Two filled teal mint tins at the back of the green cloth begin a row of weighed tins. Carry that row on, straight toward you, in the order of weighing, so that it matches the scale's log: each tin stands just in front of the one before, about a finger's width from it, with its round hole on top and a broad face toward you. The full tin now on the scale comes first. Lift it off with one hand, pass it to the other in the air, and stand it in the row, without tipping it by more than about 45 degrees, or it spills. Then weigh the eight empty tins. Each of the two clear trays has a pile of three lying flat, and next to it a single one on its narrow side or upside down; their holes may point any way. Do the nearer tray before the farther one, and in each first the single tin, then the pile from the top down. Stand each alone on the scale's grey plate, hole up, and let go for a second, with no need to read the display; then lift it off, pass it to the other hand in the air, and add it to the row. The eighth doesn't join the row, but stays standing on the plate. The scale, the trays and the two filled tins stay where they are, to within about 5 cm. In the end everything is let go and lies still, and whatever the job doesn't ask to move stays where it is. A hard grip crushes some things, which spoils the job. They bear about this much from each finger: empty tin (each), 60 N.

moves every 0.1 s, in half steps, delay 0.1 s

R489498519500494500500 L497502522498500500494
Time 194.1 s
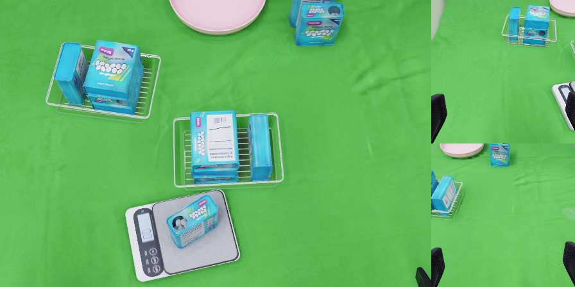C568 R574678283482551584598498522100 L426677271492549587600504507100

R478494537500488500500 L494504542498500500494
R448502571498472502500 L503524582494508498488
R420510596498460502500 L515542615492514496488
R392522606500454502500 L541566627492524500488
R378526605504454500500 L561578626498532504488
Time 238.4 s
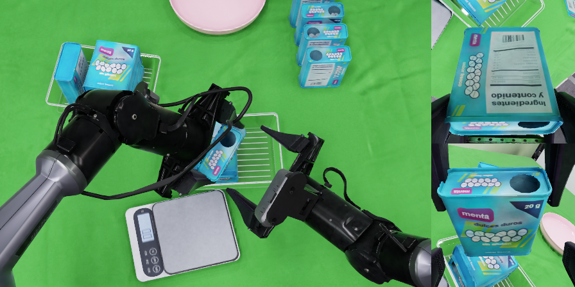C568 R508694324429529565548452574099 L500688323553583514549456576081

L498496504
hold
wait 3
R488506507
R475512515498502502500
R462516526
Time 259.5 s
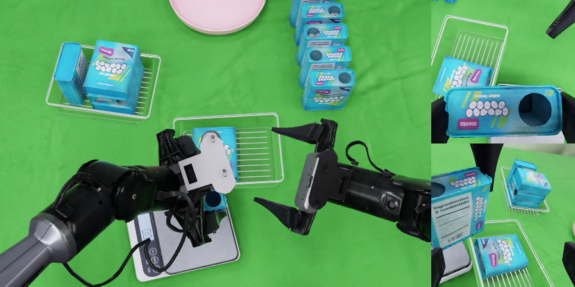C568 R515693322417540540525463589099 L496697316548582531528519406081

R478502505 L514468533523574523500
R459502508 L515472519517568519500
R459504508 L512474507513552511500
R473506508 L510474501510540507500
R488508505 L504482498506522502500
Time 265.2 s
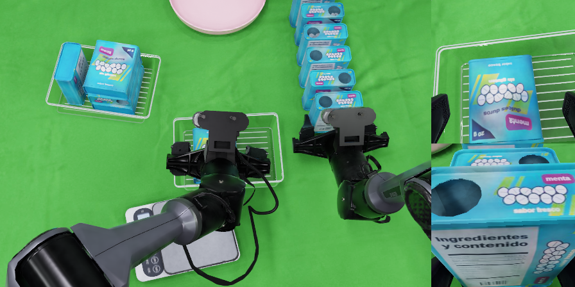C568 R549732359495549587600498507080 L496725340496576564600505500095

L500520496500496494500
L502510494
L502508494
L502510492
L502510492
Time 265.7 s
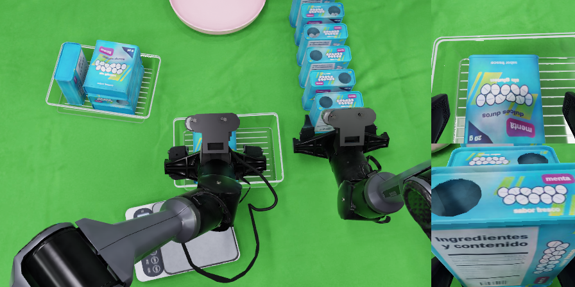C568 R549732359495549587600498507080 L496728340496576565600501505095

L502508494
L502504496
L502502496
hold
hold
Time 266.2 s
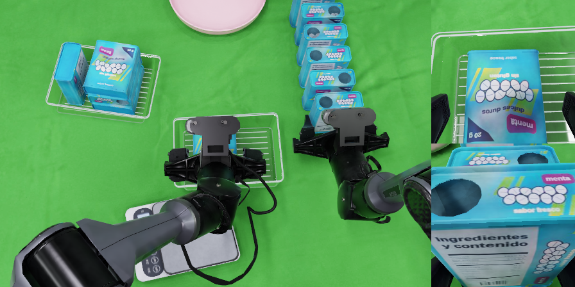C568 R549732359495549587600498507080 L496729340497577564600501503095

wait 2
R500510502 L497512512
R500518504 L497526524
R500526506502500500500 L496540538
R497526510 L495544550
R498516508504500502500 L497538550
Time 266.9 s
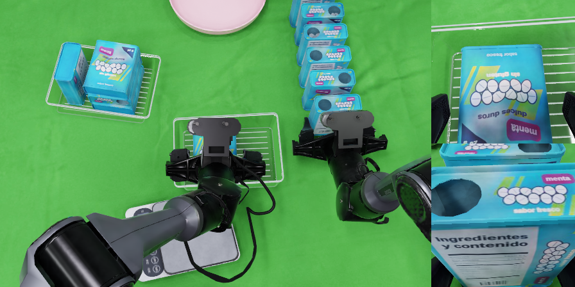C568 R549736360495549587600498507080 L496734342497577563600502502095

R498506506 L499534548
R500502502 L498518532
L497506522
R500504500500500500520 L495498514500496498494
R500504500500500500520 L495496510500496498494
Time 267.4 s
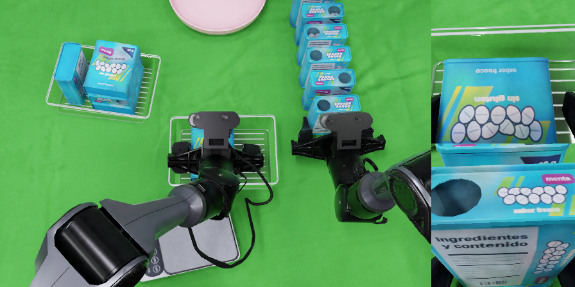C568 R549737360495547588600498507084 L496740347498577563600502502093

R500502500500500500512 L495494510500496498488
L498494508502496498488
L498496508502498498488
L498498504500498500491
L500496504500498500494
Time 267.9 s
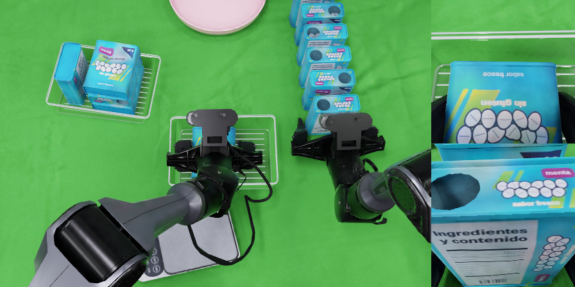C568 R549737360495548588600498507099 L496740348497577563600501503081

L500496502500500500494
L498498500500500500504
hold
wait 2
R501490482 L500480498
R502482464 L500460498
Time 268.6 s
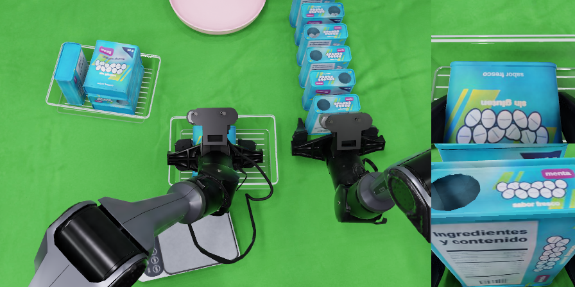C568 R549737360495548588600498507099 L496740348497577563600501503081

R505470440 L500434498
R504462424 L498416500
R485440415498486494500 L493414486493484488500
R465420412499470488500 L490418473483470475500
R433404420499448478500 L483434453470458462500
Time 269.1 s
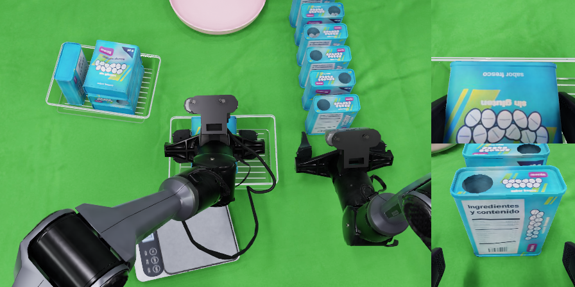C568 R548728349491546588599498511099 L496727347498579562600498507081

R410404427498434472500 L480448439461452456500
R396406428496424466500 L478462429453452453500
R390408425496420464500 L479468421449452453500
R394404420496418466500 L481478413443458453500
R399402414498420466500 L482486405441462454500
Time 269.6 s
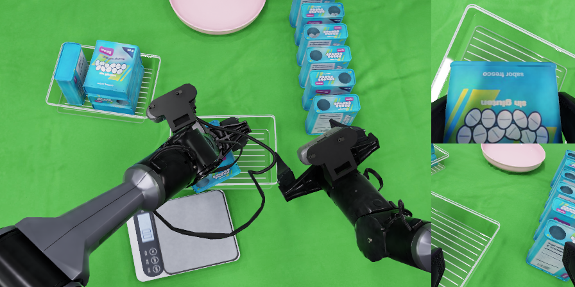C568 R530705336461549578583481553099 L492716335506592538587476544081

R414402399496420466500 L487492405439468452500
R422404389496420466500 L494494403439470450500
R443414386496428470500 L501498410439472446500
R458424389498434470500 L507498416441472444500
R479448411500448474500 L512502429443468445500
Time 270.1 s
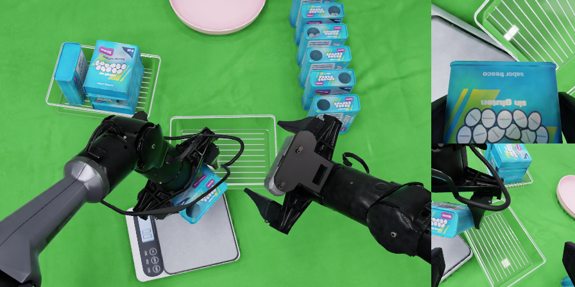C568 R514683319437559550540469586099 L489714317533594502563476574081

R490464429499460480500 L516502439445466445500
R499484454499476488500 L515506453449460445500
R500496472498486492500 L514512465451456447500
R499500482498494496500 L511528479457454453500
R499500486 L507536490460456460500
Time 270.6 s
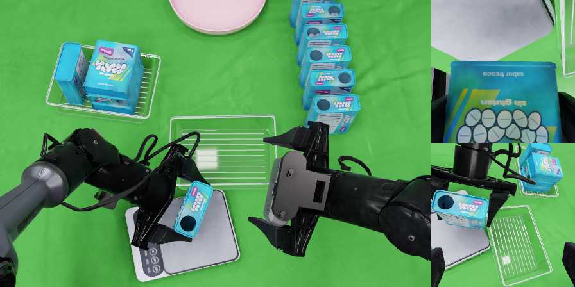C568 R512676310434565538518465592099 L490715307567573487531489594081

R499500488 L506542496474468472500
R499500488 L504542498481478483500
R499500490 L504528498491488489500
R498500494 L504516496494494494500
L504506496
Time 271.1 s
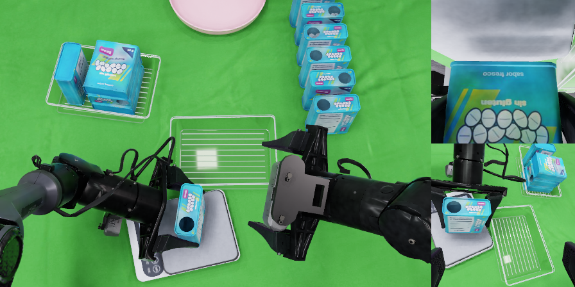C568 R512676308434566537517465592099 L490722307579561490512500599081

L502504496
L502504496
L500504496
L500502496
hold
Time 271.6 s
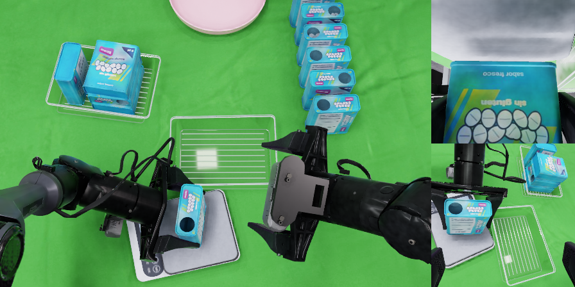C568 R512676308434566536517466592099 L491723307579560491511500599081

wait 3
L502510498500500502500
L502520500500500506500
L502530500500500508500
L502534502499500510500
L502526504502500508500
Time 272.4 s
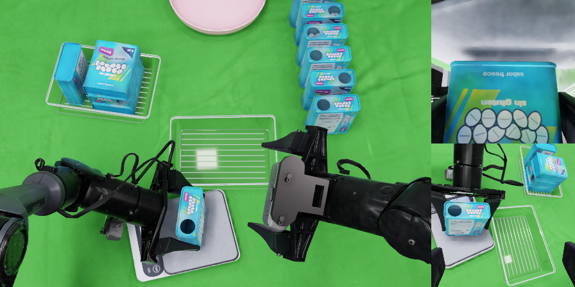C568 R512676308434566536517466592099 L491725306579561490511503599081

L502514506
L500506508504500504519
L500502508504500502519
L500502506504500502512
L500502506
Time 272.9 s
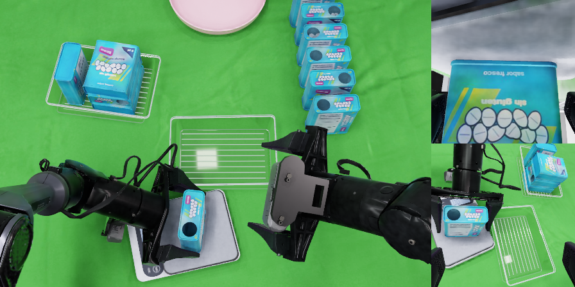C568 R512676308434566536517466592099 L491728306578562489511503599098

L500502506
L502502506
L502500504
hold
hold
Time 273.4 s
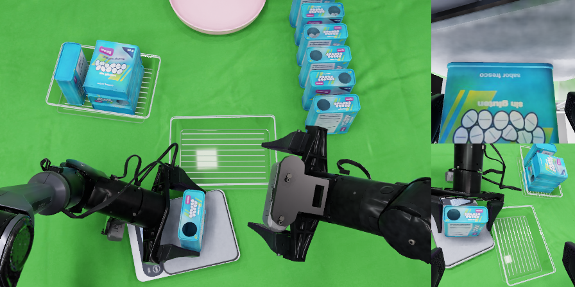C568 R512676308434566536517466592099 L491728307577563490511502599099

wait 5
L498502496
L494506492504500502500
L494506492
L496504492
L498500492500500500494
L498498492500500500494
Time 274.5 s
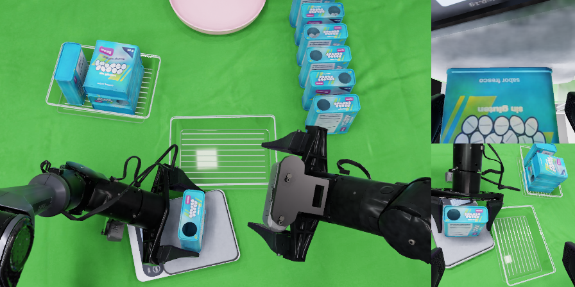C568 R512676308434566536517466592099 L490729307576564491511500599098

L498498492500500500488
L498500492498500500488
L498500496498500500488
L498500496500500500488
L500482496500500500488
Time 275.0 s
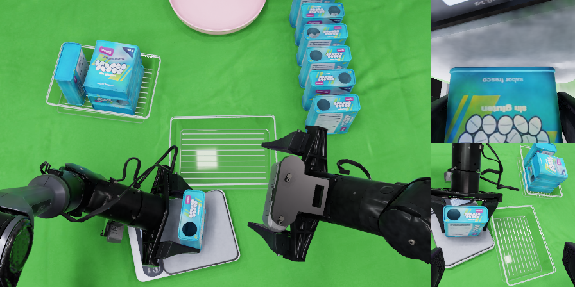C568 R512676308434566536517466592099 L490729306576564492511500599081

L500466498500500500494
L515440511506502494494
L529422518511506491494
R498502502 L552398531523512485504
R494504502 L568382540531516482500
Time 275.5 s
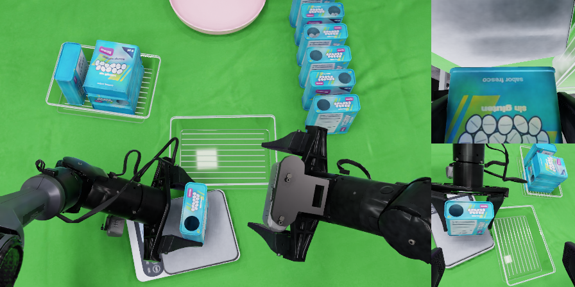C568 R512676308434566536517466592099 L493720308578563495511495599081

R481512511 L568390540535516482500
R469522518 L562402540535514484500
R471522518 L546426529527510490500
R479514515500500502500 L535440522521506491500
R489506509 L521462513512504493500
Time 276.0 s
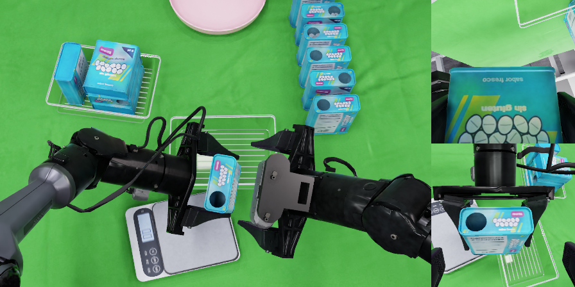C568 R508680310434567536516466593099 L504702315583556500518473594081

R494502506 L511478511508502496500
R496500506 L506486508
R496500506 L504488508
R498500506 L504488508
R498500504 L504488508
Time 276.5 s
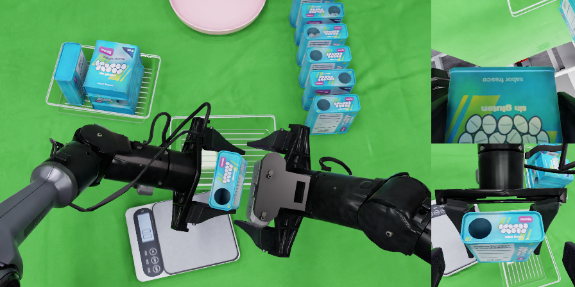C568 R507680310434566535516467593099 L506700316584555501519470593081

R498500504 L504490506
L502494502
hold
hold
hold
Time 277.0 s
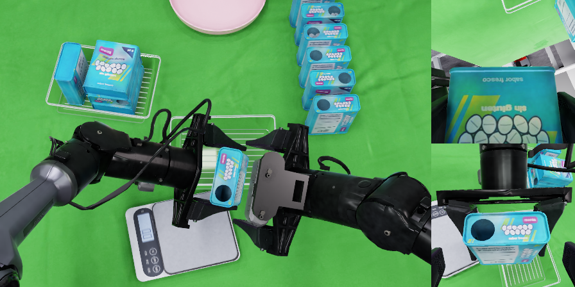C568 R507680310434566535516466593099 L506698317584554502518468593081

hold
R494508508
R485514511
R475524517
R469530518
R471528514
R473524510
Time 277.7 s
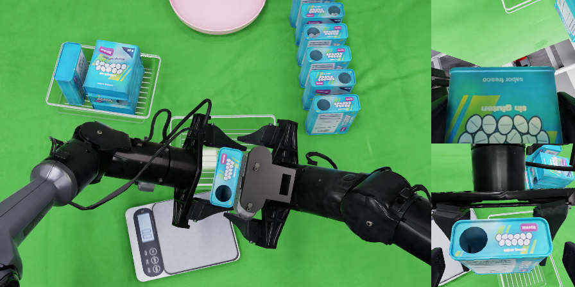C568 R503684314434566536517467593099 L506698317584554502519468593081

R482512503
R488504497
R494500496502498502494
R496498494502498500494
R496500494502498500488
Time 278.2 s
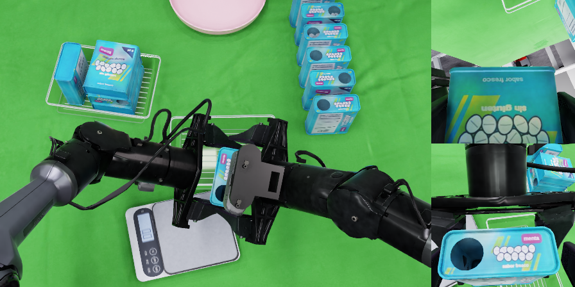C568 R501686315434565537518466592095 L506698317584554502519468593081

R498502494500498500488
R500502496500498500488
R502502498500500500488
R502500500500500500491 L500502500498500500519
R502500500500500500494 L500502498498500500519
